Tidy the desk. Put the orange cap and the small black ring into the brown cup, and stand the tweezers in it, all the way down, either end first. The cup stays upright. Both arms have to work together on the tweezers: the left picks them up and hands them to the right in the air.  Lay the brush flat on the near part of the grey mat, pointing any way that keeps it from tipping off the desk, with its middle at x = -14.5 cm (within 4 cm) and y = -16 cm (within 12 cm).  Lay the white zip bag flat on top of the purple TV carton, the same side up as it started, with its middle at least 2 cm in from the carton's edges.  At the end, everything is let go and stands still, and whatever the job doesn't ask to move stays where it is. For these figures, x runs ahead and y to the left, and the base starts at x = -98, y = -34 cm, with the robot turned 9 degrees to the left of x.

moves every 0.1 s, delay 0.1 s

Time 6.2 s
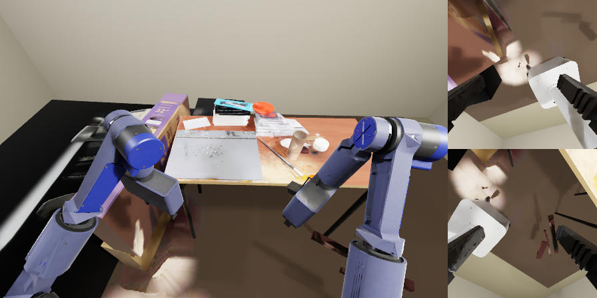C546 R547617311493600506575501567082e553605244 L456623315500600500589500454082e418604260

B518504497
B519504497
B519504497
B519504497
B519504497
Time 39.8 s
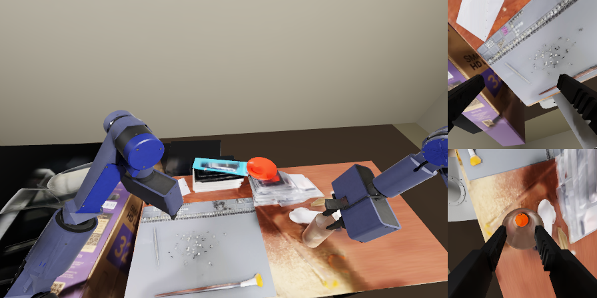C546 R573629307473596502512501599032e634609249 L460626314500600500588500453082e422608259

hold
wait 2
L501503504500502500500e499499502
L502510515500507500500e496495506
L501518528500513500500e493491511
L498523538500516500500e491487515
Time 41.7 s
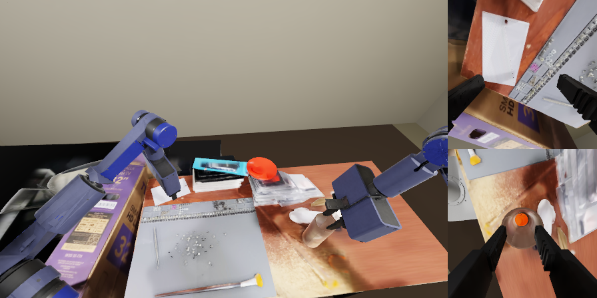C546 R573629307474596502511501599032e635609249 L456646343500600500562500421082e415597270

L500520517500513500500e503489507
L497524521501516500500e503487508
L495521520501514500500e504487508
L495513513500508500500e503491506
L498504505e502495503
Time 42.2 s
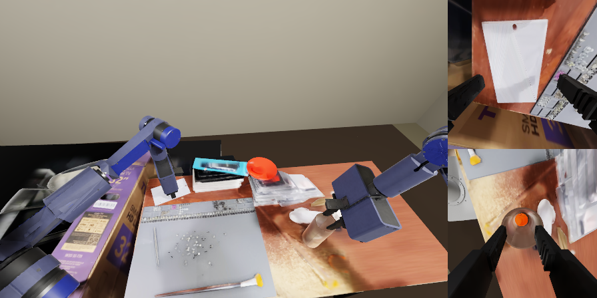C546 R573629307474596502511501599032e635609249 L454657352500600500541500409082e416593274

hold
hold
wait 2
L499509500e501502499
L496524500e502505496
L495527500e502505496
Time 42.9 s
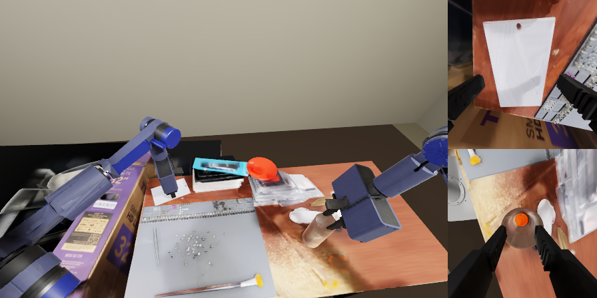C546 R573629307474596502511501599032e635609249 L453659352500600500541500409082e416592274

L497514499e501502498
L500503499
L502505501
hold
hold
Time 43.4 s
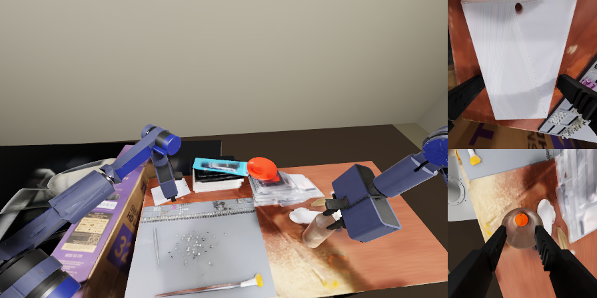C546 R573629307474596502511501599032e635609249 L453664352500600500541500409082e417593273

hold
L500500500500500501495
L500500500500500501495
L500501499500500500491
L500500500500500500491
L500500500500500500491
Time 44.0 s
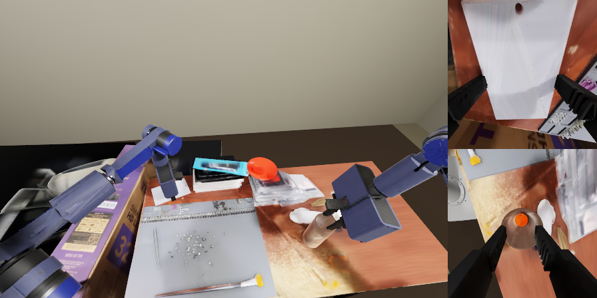C546 R573629307474596502511501599032e635609249 L453664352500600500540500409074e417593273

L500500500500500500491
L500500500500500500491
L500500500500500500491
L500500500500500500491
L500500500500500500491
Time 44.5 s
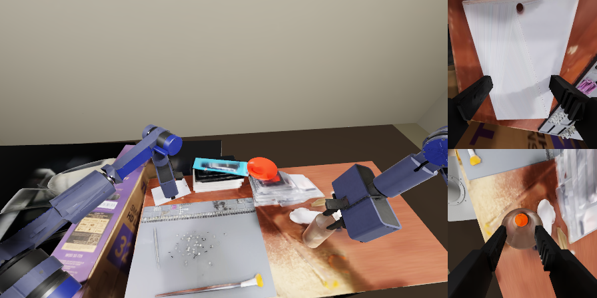C546 R573629307474596502511501599032e635609249 L453664352500600500540500409062e417593273

L500500500500500500495
L499493499500499500495e497500500
L497474496500496500495e492501501
L493455493499493499506e486501502
L488446490500492500500e484500503
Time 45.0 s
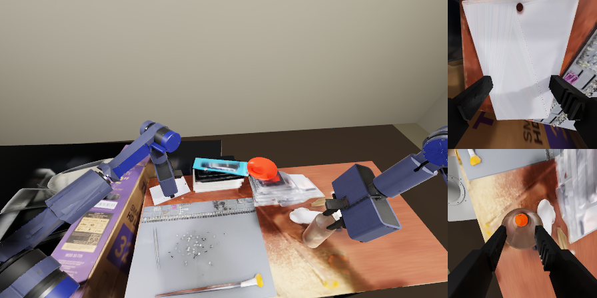C546 R573629307474596502511501599032e635609249 L452657351500600499544499410062e415593273

L486449489501493501500e484500502
L489466492501495500500e489500501
L495487497e496500501
L499498500
hold
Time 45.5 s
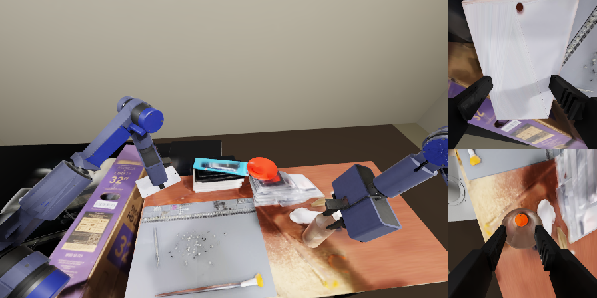C546 R573629307474596502511501599032e635609249 L448639347500600500552500415062e409594274

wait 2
L496502498499498500500e497502499
L485506492499491499500e489511493
L470511485499483499500e477522485
L457516477499477499500e468530478
L447517471499473499500e463533471
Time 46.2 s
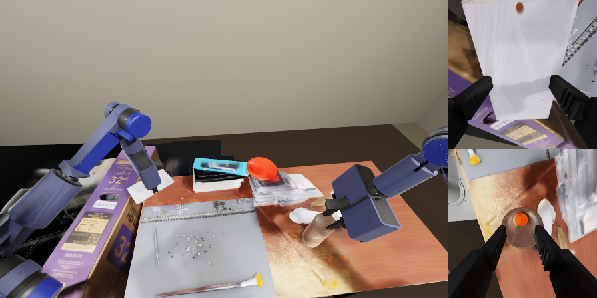C546 R573629307474596502511501599032e635609249 L437643342501600499570499429062e401601268

L441516466499471500500e461533466
L441513464499472501500e462529465
L447510465500475502500e466524466
L457506471500480502500e473517472
L473503482500488501500e484510482
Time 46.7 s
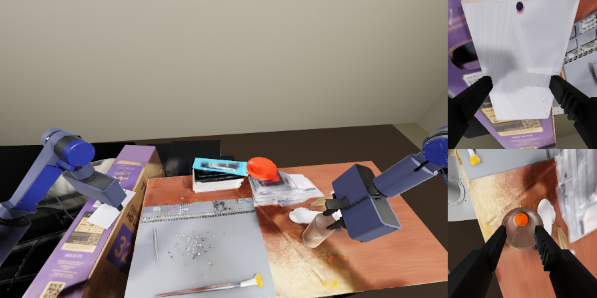C546 R573629307474596502511501599032e635609249 L411648327500600499594499467062e385613255

L490502493500496500500e494504492
L499501498
hold
hold
hold
L500500500500500500520
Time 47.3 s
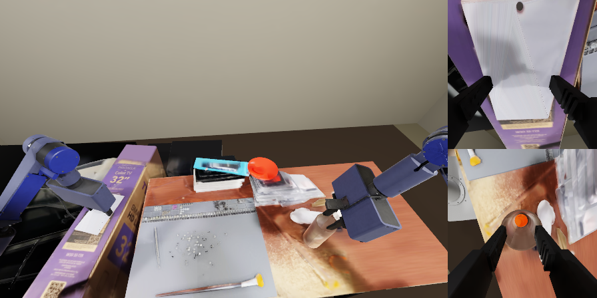C546 R573629307474596502511501599032e635609249 L405649324500600499597500474062e381616251

L500500500500500500520
L500500500500500500511
hold
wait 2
L504500500500499500500e502500500
L515499499500495500500e509501502
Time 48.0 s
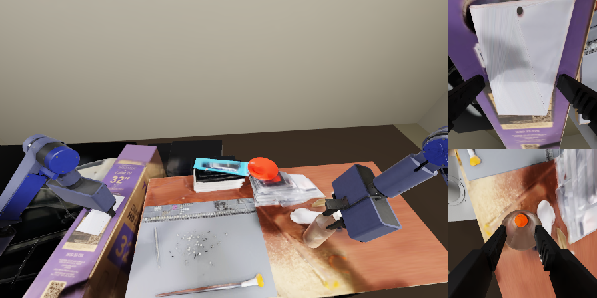C546 R573629307474596502511501599032e635609249 L405649324500600499597500475082e382616251

L529499498500491500500e517501504
L540499497500489500500e524501505
L545497496500488500500e528501506
L545495496500487500500e529500506
L542495495500488500500e526499505
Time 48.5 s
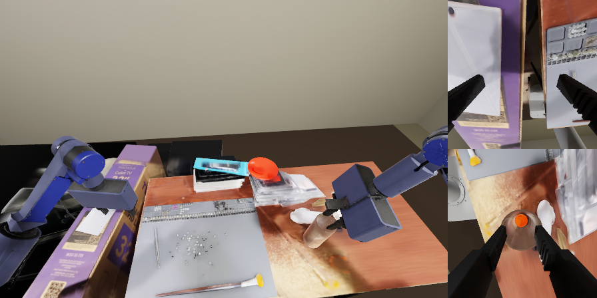C546 R573629307474596502511501599032e635609249 L423648322500600499600500494082e391616253

L534495495500491500500e521499503
L521497497500495500500e513499502
L508499499e505500501
hold
hold
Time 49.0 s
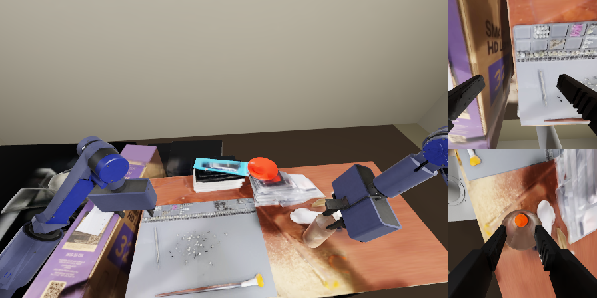C546 R573629307474596502511501599032e635609249 L436646320500600499600500505082e400616253

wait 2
L504503497500498500500e502503497
L516512487500492500500e508509489
L529522476500486501500e514515479
L536525469500485500500e517517474
L534521470500486499500e516515475
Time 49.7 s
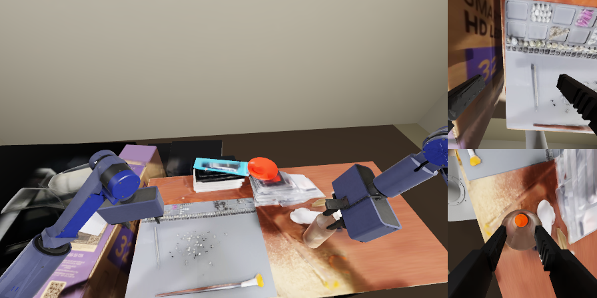C546 R573629307474596502511501599032e635609249 L443652313499600500598501521082e403619249

L524514479500491499500e511510483
L510506491e504504493
L502501498
hold
hold
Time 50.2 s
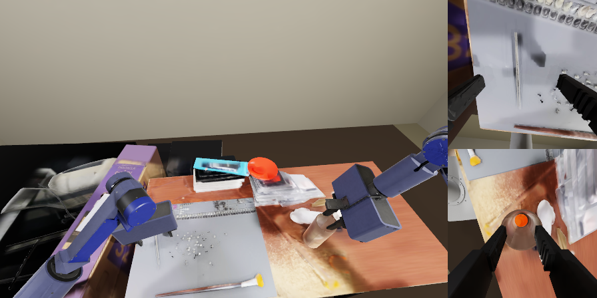C546 R573629307474596502511501599032e635609249 L452657306500600499595500531082e407623243

hold
L500500500500500500460
L500500500500500500460
L500500500500500500467
L500500500500500500484
L500500500500500500493
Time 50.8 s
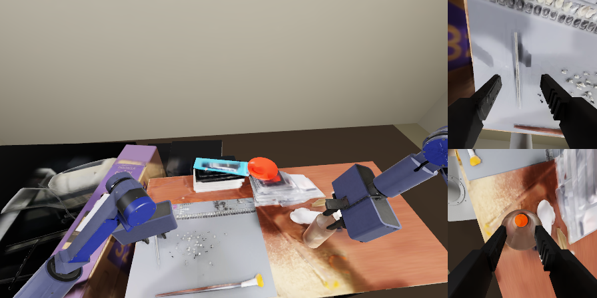C546 R573629307474596502511501599032e635609249 L452657306500600499595500531039e407623243

hold
hold
hold
L500506497e494501498
L499518490500498500500e482503495
L498521488e479503494
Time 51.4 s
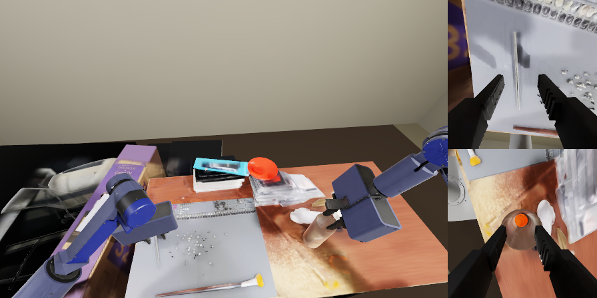C546 R573629307474596502511501599032e635609249 L452659305500600500595500532037e406623242

L498511493e489501497
L500502498
hold
hold
hold
L500500500500500500494
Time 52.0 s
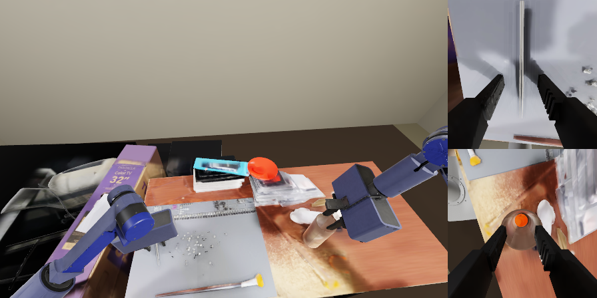C546 R573629307474596502511501599032e635609249 L451663302500600500594500533037e401624241

L500500500500500500494
L500500500500500500489
L500500500500500500489
L500500500500500500489
L500500500500500500489
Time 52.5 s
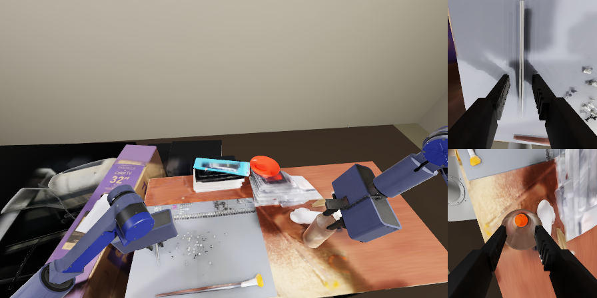C546 R573629307474596502511501599032e635609249 L451663302500600500594500533023e401624241

L500500500500500500489
L499500500500500500491
L500500500500500500493
L500500500500500500495
L500500500500500500495
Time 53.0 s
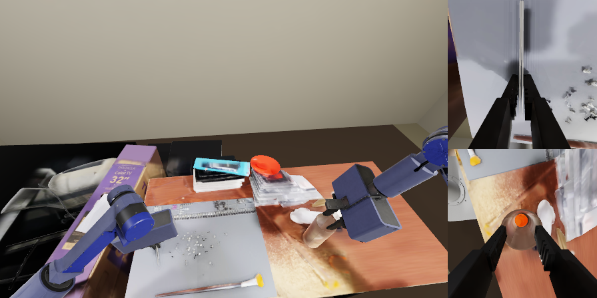C546 R573629307474596502511501599032e635609249 L451663302500600500594500533005e401624241

hold
hold
hold
hold
L500500500500500500504
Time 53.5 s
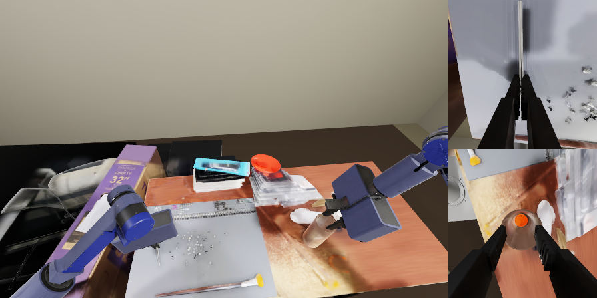C546 R573629307474596502511501599032e635609249 L451663302500600500594500533001e401624241

L502499501501501500500e500500500
L508496504503506498500e499500500
L517491506507514495500e497500499
L526485508511520492500e495501498
L532480508513524491500e494501497
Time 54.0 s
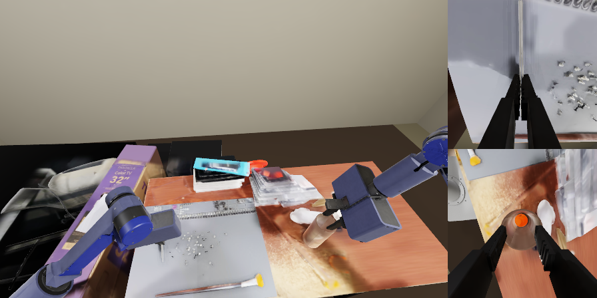C546 R573629307474596502511501599032e635609249 L457660304506600507598492519001e400624241

L537475506516527491500e494501497
L542469503519530490500e493501496
L545465498520532490500e492501496
L546461492521532491500e493501497
L544458487522532491500e493501496
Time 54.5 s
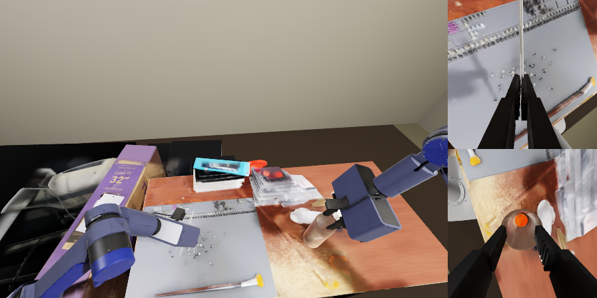C546 R573629307474596502511501599032e635609249 L479643305535590528589479459001e396625239

L541457482523530492500e492501496
L537458479522526493500e493501497
L531462478519522494500e495501497
L525468480516518494500e496501497
L518476484512514496500e496501498
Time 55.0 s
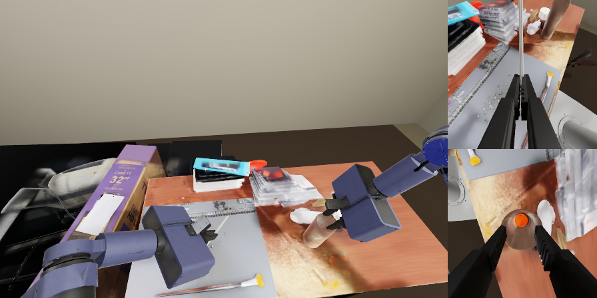C546 R573629307474596502511501599032e635609249 L499622295563570535554494416001e393625238

L509486490507508498500e497500499
L503495496502502499500e498500499
hold
hold
hold
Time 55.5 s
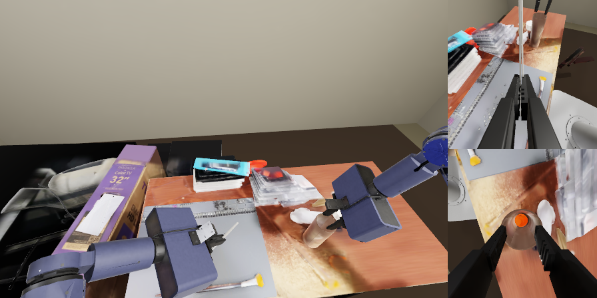C546 R573629307474596502511501599032e633608250 L502617291568565534545500411001e392625237

hold
R486496500499497503500e491500505
R450484499497488510500e468499517
R410467494495477519500e442495528
R386450486495470524500e424488533
R384440476496468524500e419481530
R403443471497472520500e430478523
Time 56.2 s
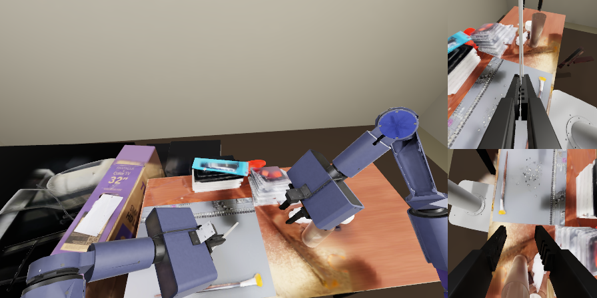C546 R535613304450585483475505597032e612606260 L502617291568565534545500411001e392625237

R439461477498482512500e454483513
R475483490499492505500e481492505
R495496498
hold
hold
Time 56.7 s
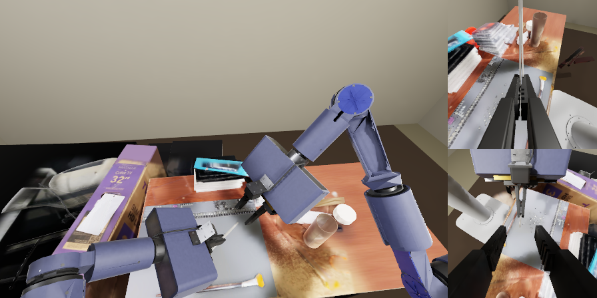C546 R513599297443576469453501589032e594600266 L502617291568565534545500411001e392625237

hold
R495510497e499506495
R485528492e497515487
R483531490500501500500e497517485
R492516494e499509491
R499504499
R500500500
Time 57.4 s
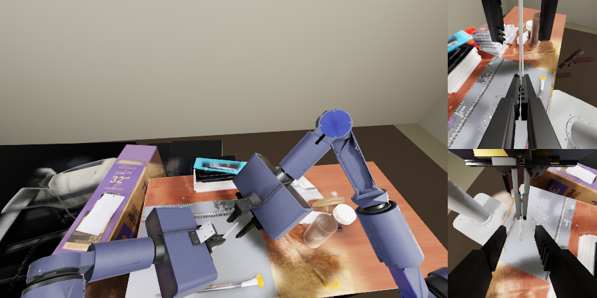C546 R509609295443576469454502589032e593605261 L502617291568565534545500411001e392625237

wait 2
R500500500500500500494
R500500500500500500494
R500500500500500500489
R500500500500500500489
R500500500500500500489
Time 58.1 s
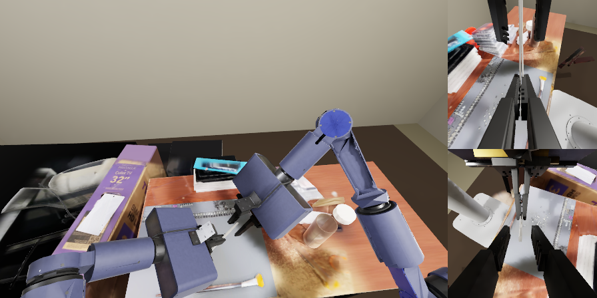C546 R509609295443576469454502589022e593605261 L502617291568565534545500411001e392625237

R500500500500500500490
R500500500500500500491
R500500500500500500493
R501500500500500500495
R500500500500500500495
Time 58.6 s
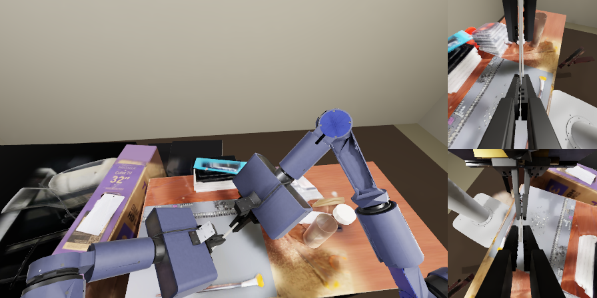C546 R508609295443576469454502589004e593605261 L502617291568565534545499411001e392625237

hold
hold
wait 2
R500500500500500500504 L500500500501500500531
L500500500501500500531
L500500500500500500520
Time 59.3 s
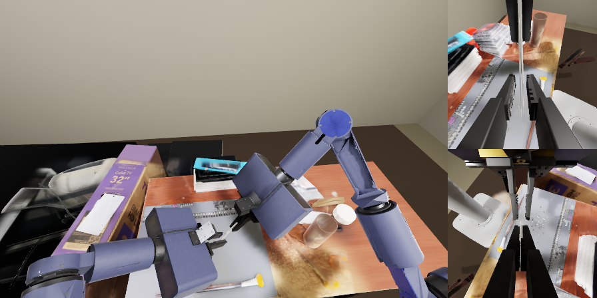C546 R508609295443576469454502589001e593605262 L502617291568565535545500411020e392625237

hold
hold
hold
R514500504503499496500e509496505
R549500515510498486500e531483516
R590496527517498475500e556466526
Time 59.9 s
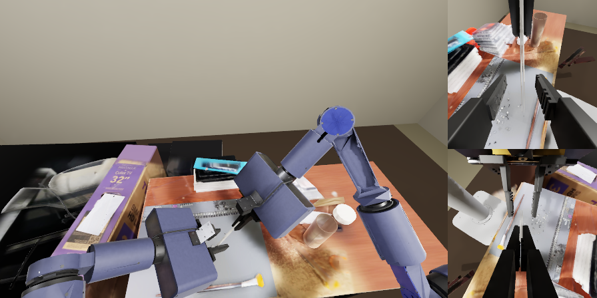C546 R513609296447580471453500588001e597602263 L502617291568565534545500411032e392625237

R618485533520500468500e571452527
R625473530518502466500e573444521
R610467521514504471500e563448512
R572474511509504482500e541465504
R529489504504502493500e517486500
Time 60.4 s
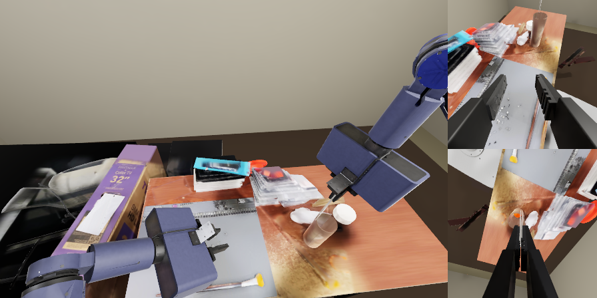C546 R569598308496600497454501589001e627580273 L502617291568565534545500411032e392625237

R506498501
hold
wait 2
R499521502500500498500e501509496
R497567503502501493500e504528485
R497599498504501490500e506540475
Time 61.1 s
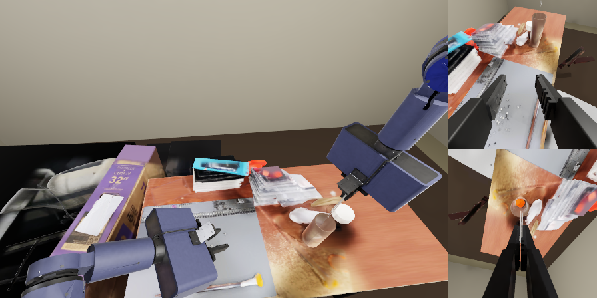C546 R573605309503600501455501589001e632580272 L502617291568565534545500411032e392625237

R500583493503499491500e505533478
R501537495501499496500e502515490
R500507499
hold
hold
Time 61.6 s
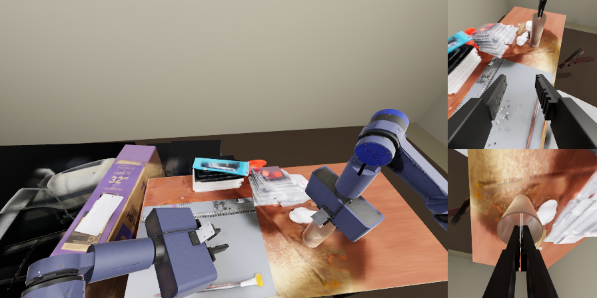C546 R572630307512599504455502589001e633591265 L502617291568565534545500411032e392625237

hold
R500500500500500500518
R500500500500500500518
R500499500500500500509
Re504494502
Re504494502
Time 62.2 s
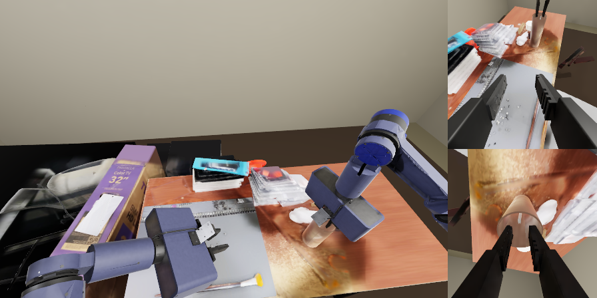C546 R572630307512599504455502589018e633590265 L502617291568565534545500411032e392625237

hold
hold
hold
R500495500499500502500e502498501
R499481500495501508500e504496501
R498465500492501514500e505494502
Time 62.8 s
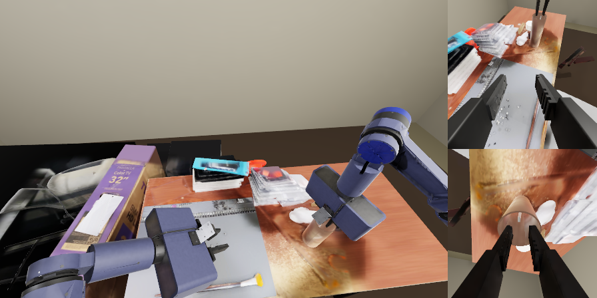C546 R571628307509600502455502589018e634589265 L502617291568565534545500411032e392625237

R499456501492501517500e506492503
R500456501493500516500e506492503
R501469500496499511500e504494502
R501487500499500504500e502498501
R500498500
